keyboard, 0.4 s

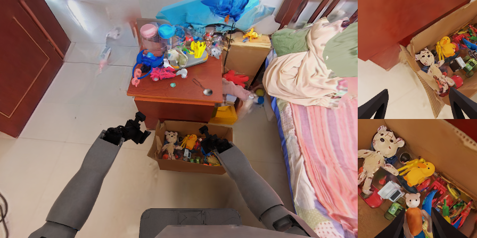R 143 958 368, -32 82 47, 83 0 56, 29. L -177 815 379, 43 74 51, 77 0 -64, 71. Base. Camera 1244, 0 88 47, 100 0 0

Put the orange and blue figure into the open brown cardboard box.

R> d5 f46 s9 k1 l1 x29
